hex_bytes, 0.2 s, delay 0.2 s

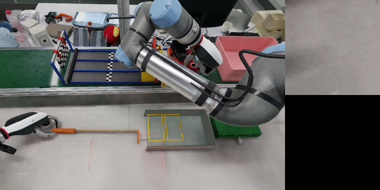R 259 527 483, -22 92 34, 97 22 5, 63, tips -19 102 199, -16 179 200, -17 126 121, -38 126 106, -58 118 91. L -401 790 260, 67 72 -20, 12 15 98, 21, tips 8 117 191, 5 153 193, 8 123 121, 30 123 107, 51 116 93. Camera 823, 4 85 52, 100 -5 0

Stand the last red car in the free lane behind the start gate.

7CA81B89A800800800D81800800800800800800800800800800800800800800800800800800800800800FFF800800800800800800800800800800800800800800800
